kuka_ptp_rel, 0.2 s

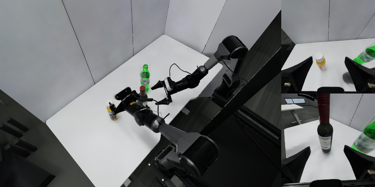R joints 57 108 -41 1 -37 -2, 263 71 134, 53 75 -40, 82 -58 0, 99. L joints -7 67 -32 16 -3 -17, 345 266 235, 86 -10 -50, -11 -99 0, 98. Camera -14 484 894, 38 -40 -83, -72 -69 0

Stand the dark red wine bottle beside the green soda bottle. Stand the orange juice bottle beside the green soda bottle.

R: PTP_REL {A1 0.07, A2 0.02, A3 0.04, A4 0.14, A5 -0.06, A6 -0.08}
R: GRIP(99.3)
L: PTP_REL {A1 2.41, A2 2.34, A3 7.16, A4 -9.24, A5 -9.38, A6 9.45}
L: GRIP(99.1)
